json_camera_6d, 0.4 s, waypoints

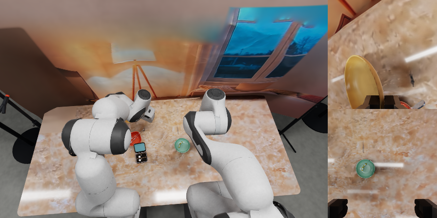R 202 89 1012, 1 52 85, 100 -6 3, 78. L -170 50 1256, -25 44 86, 91 41 6, 5. Camera 1235, -2 -51 -86
{"right": {"position": [0.202, 0.089, 1.012], "rotation": [-0.067, -0.849, 0.524, 0.998, -0.060, 0.030], "gripper": 0.078}, "left": {"position": [-0.170, 0.050, 1.256], "rotation": [0.330, -0.798, 0.504, 0.909, 0.412, 0.057], "gripper": 0.005}}

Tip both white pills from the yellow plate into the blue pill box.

{"right": {"position": [0.202, 0.089, 1.012], "rotation": [-0.067, -0.849, 0.524, 0.998, -0.060, 0.030], "gripper": 0.078}, "left": {"position": [-0.182, 0.027, 1.298], "rotation": [0.360, -0.802, 0.476, 0.873, 0.470, 0.132], "gripper": 0.000}}
